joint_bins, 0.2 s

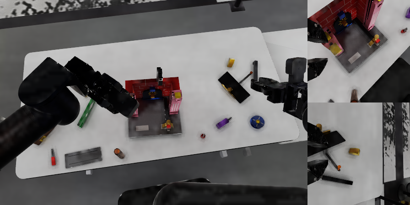R joints 9 -27 -20 -113 -26 62 12, 445 -425 139, 68 5 -73, 2 -100 -5, 24. L joints -58 50 -69 -112 -17 10 -79, 418 116 234, 3 -22 -97, -67 72 -18, 30. Camera 141 58 925, 35 -7 -93, -19 -98 0

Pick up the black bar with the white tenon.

105 130 133 149 132 136 117 61 125 136 126 138 119 100 138 76
